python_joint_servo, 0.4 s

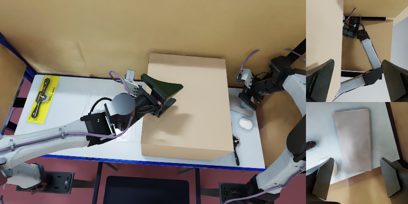R joints -9 114 88 -56 -26 -73, 399 -418 72, 19 42 -89, 91 -41 0, 86. L joints -62 96 72 19 -19 -89, 273 -69 319, 73 -68 -10, 4 -10 99, 86. Camera 1 -5 860, 40 0 -91, 6 -100 3
right.servo_j([-0.162, 1.997, 1.529, -0.971, -0.460, -1.280])
right.gripper.move(0.086)
left.servo_j([-1.088, 1.680, 1.255, 0.324, -0.327, -1.554])
left.gripper.move(0.086)

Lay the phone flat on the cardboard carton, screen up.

right.servo_j([-0.144, 2.044, 1.568, -1.033, -0.414, -1.394])
right.gripper.move(0.087)
left.servo_j([-1.131, 1.710, 1.338, 0.288, -0.476, -1.623])
left.gripper.move(0.087)
